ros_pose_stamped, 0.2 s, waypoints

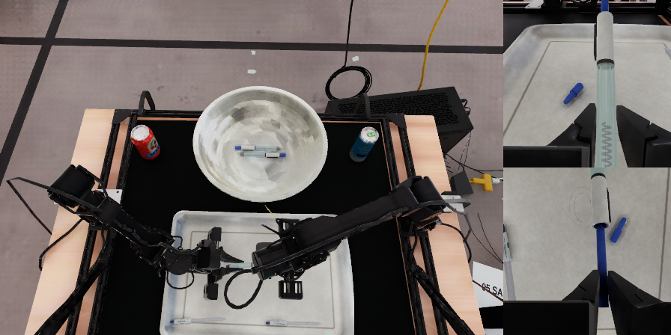R -149 -63 137, 2 16 -99, 100 -1 2, 6. L -148 48 74, 0 -94 -34, -100 0 -1, 13. Camera -307 12 1024, 43 1 -90, 2 -100 0
right_pose: {position: {x: -0.1493, y: -0.0632, z: 0.1373}, orientation: {x: -0.708, y: -0.702, z: -0.063, w: 0.050}}
right_gripper: {position: 0.0060}
left_pose: {position: {x: -0.1478, y: 0.0480, z: 0.0737}, orientation: {x: 0.576, y: -0.581, z: 0.409, w: 0.404}}
left_gripper: {position: 0.0134}

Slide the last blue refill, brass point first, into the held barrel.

right_pose: {position: {x: -0.1497, y: -0.0539, z: 0.1329}, orientation: {x: -0.707, y: -0.704, z: -0.051, w: 0.039}}
right_gripper: {position: 0.0000}
left_pose: {position: {x: -0.1480, y: 0.0477, z: 0.0741}, orientation: {x: 0.577, y: -0.579, z: 0.411, w: 0.404}}
left_gripper: {position: 0.0000}
